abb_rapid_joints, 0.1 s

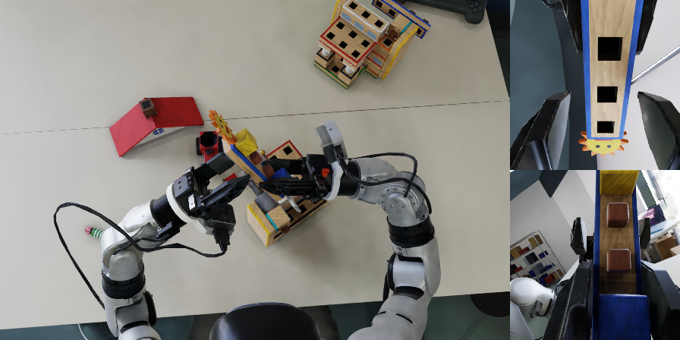R joints -47 -42 2 -2 90 57 42, 273 -17 297, 2 97 25, 87 11 -48, 31. L joints -36 26 10 -24 85 -48 10, 281 18 323, 35 -84 42, 87 12 -48, 50. Camera 69 12 950, 31 -2 -95, -8 -100 0
T_ROB_R: MoveAbsJ [-47.3,-41.6,1.7,-1.9,90.4,57.0,41.6], vmax, fine, tool0;
T_ROB_R: g_MoveTo 31.1;
T_ROB_L: MoveAbsJ [-35.6,26.5,10.0,-24.2,84.6,-47.7,9.6], vmax, fine, tool0;
T_ROB_L: g_MoveTo 50.4;

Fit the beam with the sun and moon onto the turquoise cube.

T_ROB_R: g_MoveTo 17.6;
T_ROB_L: MoveAbsJ [-37.1,25.3,8.4,-23.7,85.4,-47.2,8.3], vmax, fine, tool0;
T_ROB_L: g_MoveTo 51.8;
